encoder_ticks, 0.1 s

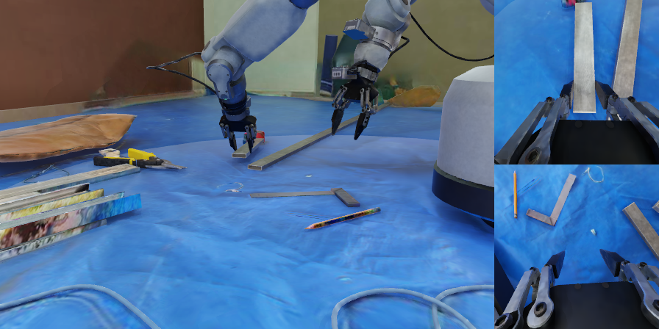R joints -16 49 -78 109 67 -34 30, 252 -20 101, 19 33 -93, 87 -50 0, 70. L joints 26 -87 16 -33 10 10 45, 537 -68 29, 14 -56 -82, -97 -25 1, 38. Camera -7 979 266, 44 -87 -23, -89 -45 0
1862,2604,1157,3292,2813,1658,2389,70,2342,1061,2226,1676,2162,2159,2565,38

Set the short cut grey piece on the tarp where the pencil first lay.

1862,2604,1157,3292,2813,1658,2389,70,2325,1056,2261,1714,2135,2137,2551,0
